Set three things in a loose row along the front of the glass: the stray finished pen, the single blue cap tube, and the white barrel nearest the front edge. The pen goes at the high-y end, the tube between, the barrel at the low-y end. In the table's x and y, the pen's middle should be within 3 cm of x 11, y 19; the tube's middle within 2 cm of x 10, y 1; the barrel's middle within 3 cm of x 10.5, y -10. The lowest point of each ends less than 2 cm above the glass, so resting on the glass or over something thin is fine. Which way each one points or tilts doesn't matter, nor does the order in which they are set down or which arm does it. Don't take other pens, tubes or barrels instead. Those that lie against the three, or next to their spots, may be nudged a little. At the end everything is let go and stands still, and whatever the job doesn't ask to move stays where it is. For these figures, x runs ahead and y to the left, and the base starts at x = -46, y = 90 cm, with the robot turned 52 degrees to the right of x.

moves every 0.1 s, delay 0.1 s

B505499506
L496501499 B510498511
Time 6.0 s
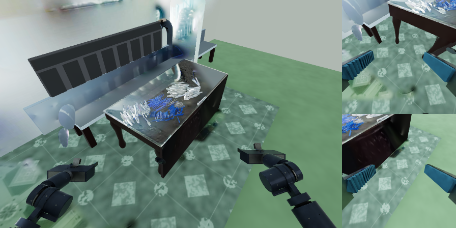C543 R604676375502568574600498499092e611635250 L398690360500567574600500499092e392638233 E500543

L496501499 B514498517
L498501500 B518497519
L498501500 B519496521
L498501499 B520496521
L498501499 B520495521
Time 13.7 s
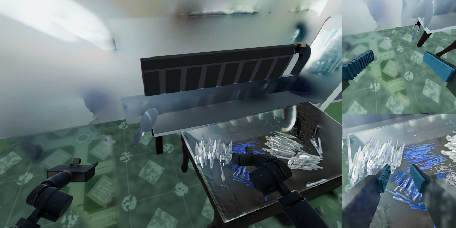C543 R593681369502579562600499497032e607634254 L398689361500567574600500500092e393638233 E500543

R457537476480503501500 L498501499
R468530482486501501500 L497501500
R479521489493500501500e492496509 L497501499
R491511495497501501500e499498504 L498501499
R499502500 L498501500
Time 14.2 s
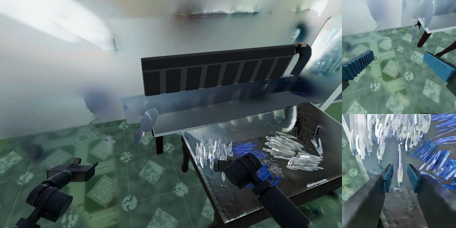C543 R575696359502592539600500495027e598631263 L398689361500567574600500500092e393638233 E500543

L498501500
L498501499
L497500499
L497500499
L498501500
L498501500
L498501499
L498501499
L498501500
L497501500
L497501499
R501505509 L498501499
R502510518500499500500 L498501500
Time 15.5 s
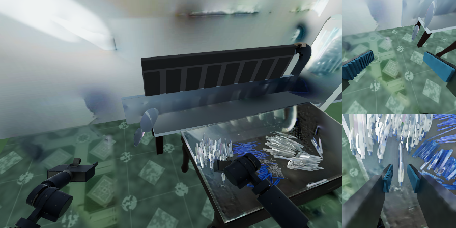C543 R576697360502592539600500494027e597630264 L398689361500567574600500500092e393638233 E500543

R503518519 L498501500
R503525518 L498501499
R501519510 L498501499
R500511503 L498500499
R500506501 L497501500
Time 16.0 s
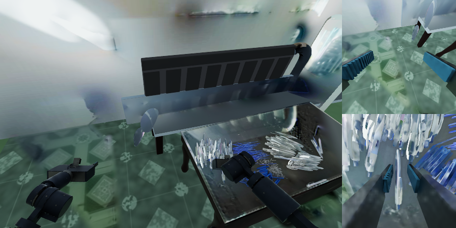C543 R577707367502592539600500495027e597627271 L398689361500567574600500500092e393638233 E500543

R500503501 L497501500
L498501499
L498501499
L497501500
L497501500
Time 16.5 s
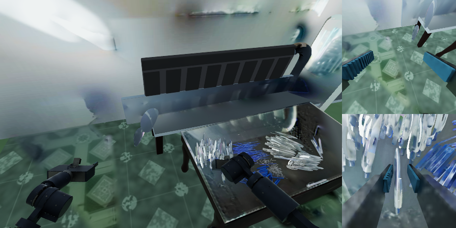C543 R577708367502592539600500495027e597627271 L398689361500567574600500500092e393638233 E500543

L498500499
L498500499
L498501499
L498501500
L497501500
L497501500
L498501499
L498501499
L498501500
R500500500500499500474 L498501500
R500500500500499500474 L498500499
R500500500500500500491 L498500499
R500500500500500500492 L497501499
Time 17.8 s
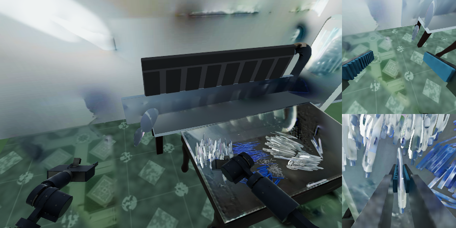C543 R577708367502592539600500496009e597627271 L398689361500567574600500500092e393638233 E500543

R500500500500500500492 L498501500
R500500496 L498501500
R500500493 L498501499
R500500486 L498501499
R499499480 L497501500
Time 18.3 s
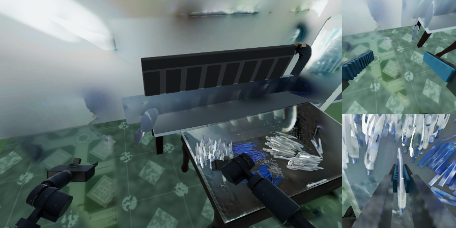C543 R576708365501592539600501496009e597628268 L398689361500567574600500500092e393638233 E500543

R504493472 L497501500
R509486466500502499492 L498501499
R511486472 L498501499
R510487480500502500492 L497501500
R506493490 L497500500
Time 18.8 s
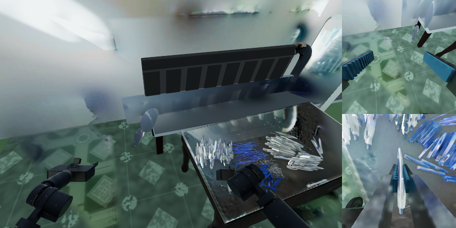C543 R579702351503592539600500494009e600633255 L398689361500567574600500500092e393638233 E500543

R501499497 L498501499
L498501499
L498501500
L498501500
L498500499
L497501499
L498501499
L498501500
L498501500
L498501499
L497501499
L497500500
L498501500
R509498494500501500492 L498501499
R517496488500503500492 L498501499
R531499477499506500492 L498501500
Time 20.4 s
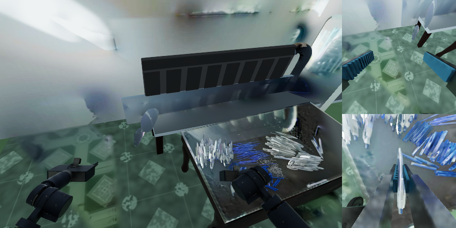C543 R583700348503592539600500492009e602634251 L398689361500567574600500500092e393638233 E500543

R541501469500509500492 L498501500
R534512474500507500492 L497501499
R523522480499504500492 L497501499
R512517490 L498501500
R504512497 L498501500
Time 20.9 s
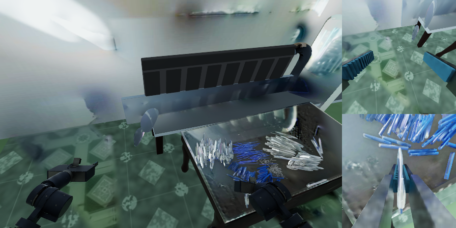C543 R598705336507592538598500481009e609636239 L398689361500567574600500500092e393638233 E500543

R501507499 L498501499
R500503500 L498501499
L497501499
L497500499
L498500500
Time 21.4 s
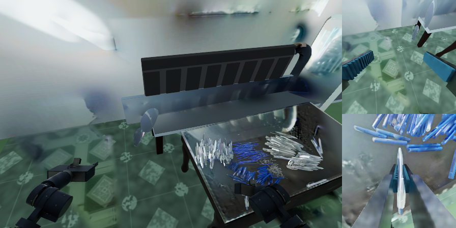C543 R599707336508592538598500480009e609636238 L398689361500567574600500500092e393638233 E500543

L498501500
L498501499
L497501499
L497501500
L498501500
L498501499
L498501499
L498501500
L497501500
L497501499
R500499500500500500514 L498501499
R500498500500500500514 L498501500
R500488500500499500507 L498501500
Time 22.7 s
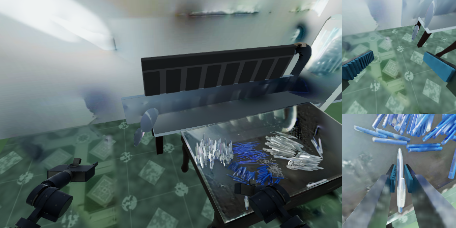C543 R599707336508592538598500480019e609636238 L398689361500567574600500500092e393638233 E500543

R501477500 L498501499
R515471491498506500500 L498501499
R528467483496511501500 L497501499
R538484477495513502500 L497501500
R545502474494514502500 L498501500
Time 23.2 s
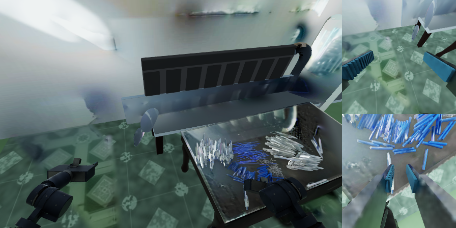C543 R608695331511594533595500470023e611636238 L398689361500567574600500500092e393638233 E500543

R536506479496509501500
R524505486498505501500 L498500499
R511503493 L497500499
R502500499 L497501499
L498501500
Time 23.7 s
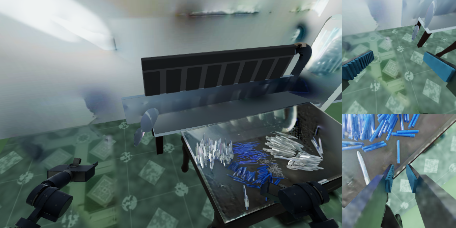C543 R622696323513596527591500458023e616636235 L398689361500567574600500500092e393638233 E500543

L498501500
L498501499
L498501499
L498501500
L497501500
L497501499
L498501499
L498501500
L498501500
L498501499
R503506508 L497500499
R506512517 L497501499
R506520517 L498501500
R505526514500499500500 L498500500
R502519508 L498501499
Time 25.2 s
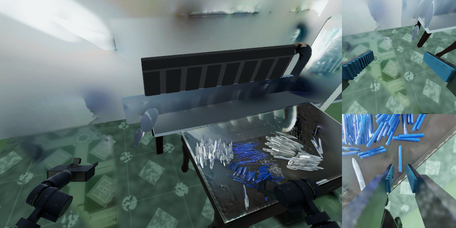C543 R623703329512596527591500458023e616636238 L398689361500567574600500500092e393638233 E500543

R501511503 L498501499
R500506501 L498501500
R500504500 L497501500
L497501499
L498501499
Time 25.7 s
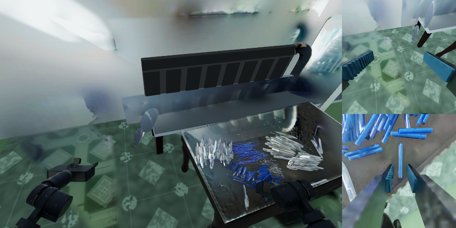C543 R624708330512596527591500459023e616636240 L398689361500567574600500500092e393638233 E500543

L498501500
L498501500
L497501499
L497501499
L498500500
hold
L498501499
L498501499
L498501499
L497501500
L497501500
hold
R500500500500500500478
R500500500500500500478
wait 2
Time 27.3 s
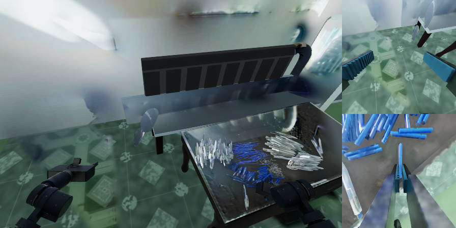C543 R624709330512596527591500459005e617635240 L398689361500567574600500500092e393638233 E500543

hold
R502491500
R505481501
R510482503
R514486503
R509493502
R502498501
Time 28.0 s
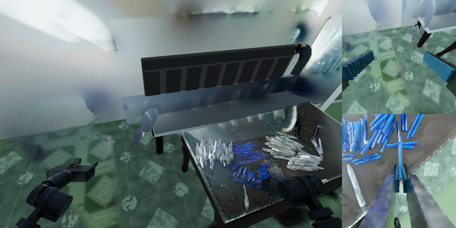C543 R628702331512596526591500459005e619635241 L398689361500567574600500500092e393638233 E500543

hold
hold
R512498503
R524495506
R531506507
R534518508
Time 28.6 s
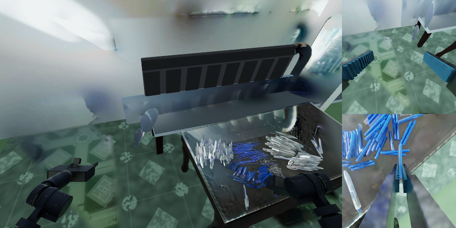C543 R635701333512596527591500459005e623634243 L398689361500567574600500500092e393638233 E500543

R521517505
R506513503e511496500
R501509500e511496498
R502504499
R500502500
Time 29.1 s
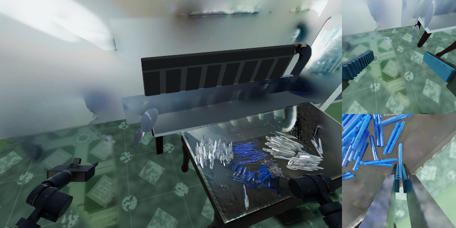C543 R642708335512596527591500459005e628632244 L398689361500567574600500500092e393638233 E500543

hold
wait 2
R500499500500500500514
R500498500500500500510
R501488500
R501477500
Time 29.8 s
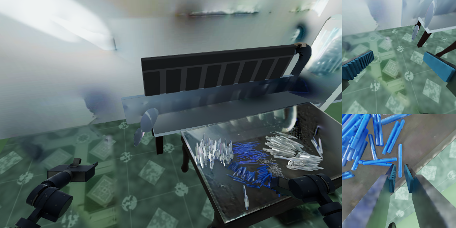C543 R642707335512596527591500459015e629632244 L398689361500567574600500500092e393638233 E500543

R518471504504509498500
R535469509507517496500e510497498
R547481511510523495500e505498500
R555492512512528494500
R553499512512528494500
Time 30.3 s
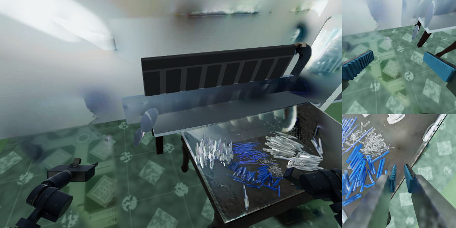C543 R659694339527591533575502434015e631631245 L398689361500567574600500500092e393638233 E500543

R552501513512528494500
R552502512511526494500
R552503513510524495500
R539503510506515497500
R525501507503507498500
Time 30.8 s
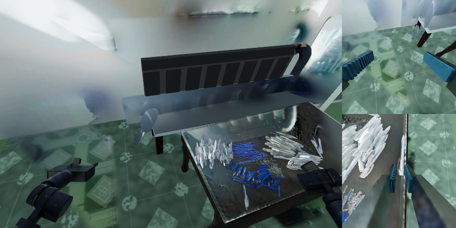C543 R687696345551580531535513407015e629630253 L398689361500567574600500500092e393638233 E500543

R513501503502504499500
R503500501
hold
hold
R510503504500500500511
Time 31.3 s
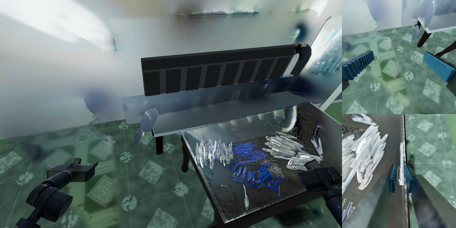C543 R692696346554579530530515406015e630629257 L398689361500567574600500500092e393638233 E500543

R520507508500501500511
R524515510
R525524510
R515519505
R504510503
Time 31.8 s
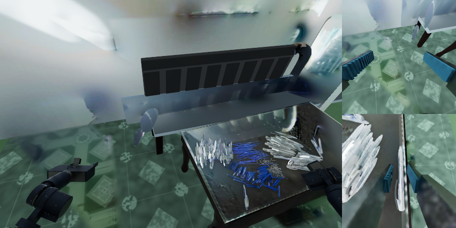C543 R702705350554579529529515406026e633624265 L398689361500567574600500500092e393638233 E500543

R501507501
R501504501
R500501500
hold
hold
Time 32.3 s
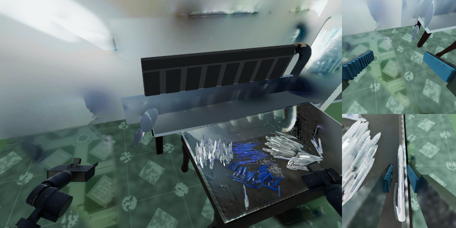C543 R703707350554579530529516406026e633623267 L398689361500567574600500500092e393638233 E500543

hold
hold
R500500500500501500474
R500500500500501500474
R500500501500500500492
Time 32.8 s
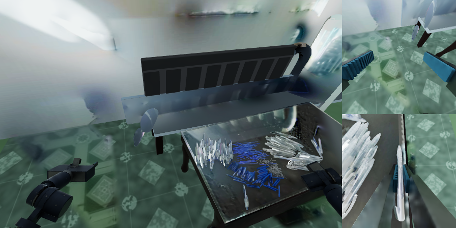C543 R703707350554579529529516405009e633623267 L398689361500567574600500500092e393638233 E500543

R500501500500500500492
R500500500500500500492
R496490500
R492480499
R486483499
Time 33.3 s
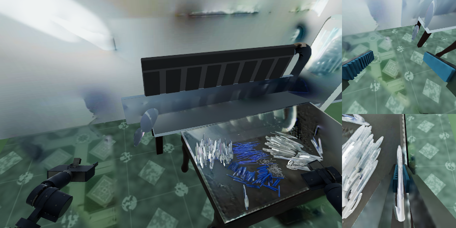C543 R702703351555578529529515406009e633624266 L398689361500567574600500500092e393638233 E500543

R481489498
R489495498
R498500499
hold
hold
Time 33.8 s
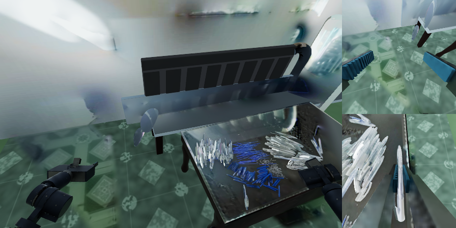C543 R697699350554579529529515405009e630627262 L398689361500567574600500500092e393638233 E500543

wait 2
R488498499500501500492
R477496498
R460499497499502500492
R446501496499503500492
R452511497
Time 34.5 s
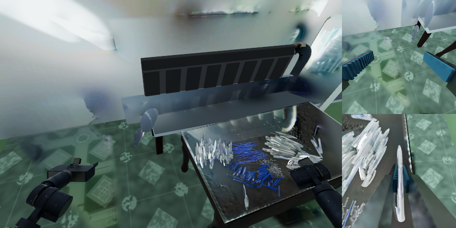C543 R684698349555579527526515405009e625629261 L398689361500567574600500500092e393638233 E500543

R464521498
R481518499
R493512500
R499507500
R500504500
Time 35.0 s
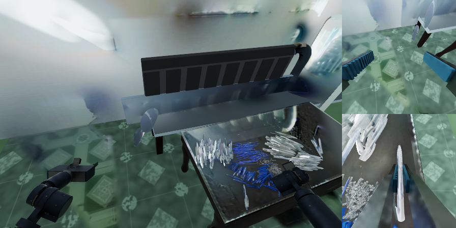C543 R671706348555579526525514404009e618631259 L398689361500567574600500500092e393638233 E500543

hold
hold
hold
hold
R499499500500501500522
R500498500500501500522
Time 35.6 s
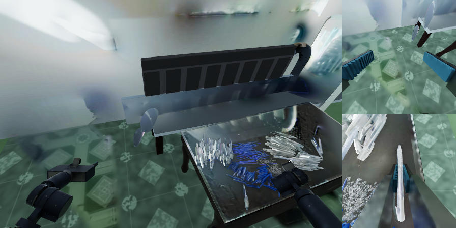C543 R671707348555579526525514404014e617631259 L398689361500567574600500500092e393638233 E500543

R499488500500500500512
R498479499
R492469496
R485461492
R485470492
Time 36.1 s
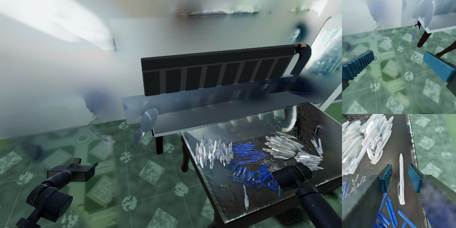C543 R669695347556579526525515404031e617632258 L398689361500567574600500500092e393638233 E500543

R487481493
R494491496
hold
hold
hold
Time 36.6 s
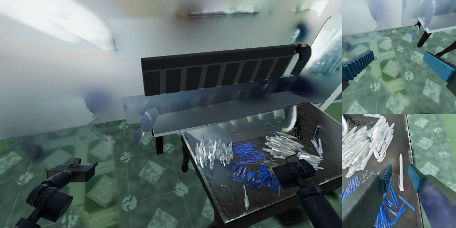C543 R664688345555579527524515404031e615633255 L398689361500567574600500500092e393638233 E500543

hold
hold
hold
hold
hold
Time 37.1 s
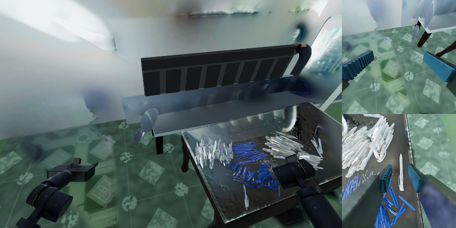C543 R664688345555579527525515404031e615633255 L398689361500567574600500500092e393638233 E500543

hold
hold
hold
hold
hold
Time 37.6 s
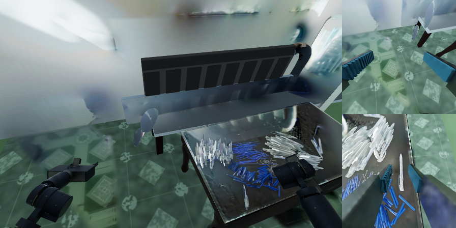C543 R664688345555579527525515404031e615633255 L398689361500567574600500500092e393638233 E500543

done
